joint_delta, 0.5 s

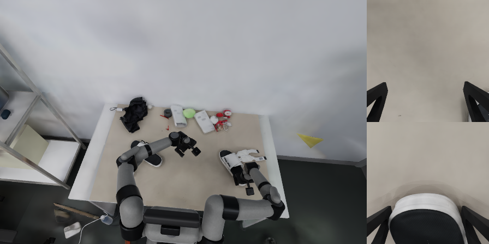R joints -39 69 -57 -89 -113 -58 0, 345 -409 17, 1 -8 -100, -24 97 -8, 80. L joints -59 19 -64 -83 -17 13 -80, 472 -27 125, -10 -10 -99, -78 62 2, 89. Camera -98 -26 1292, 57 3 -82, 9 -100 3

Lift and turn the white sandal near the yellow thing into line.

R484510471430613491374469 L497500500503505499502500
